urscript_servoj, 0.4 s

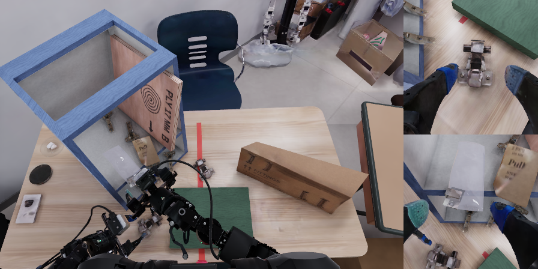R joints 17 -4 -57 85 9 -11 -32, 286 184 200, 61 67 -42, 74 -67 0, 74. L joints 19 -58 28 75 -16 -29 -30, 187 202 68, 47 -68 -56, -82 -58 1, 57. Camera -2 1 925, 52 0 -85, -2 -100 -1
servoj([0.3007, -0.0700, -1.0017, 1.4817, 0.1486, -0.1993, -0.5624]) # right
rq_move(54) # right
servoj([0.3231, -1.0140, 0.4968, 1.3099, -0.2705, -0.5117, -0.5224]) # left
rq_move(102) # left

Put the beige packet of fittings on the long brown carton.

servoj([0.4062, -0.1326, -1.0552, 1.2489, 0.2492, -0.2243, -0.4268]) # right
rq_move(67) # right
rq_move(103) # left
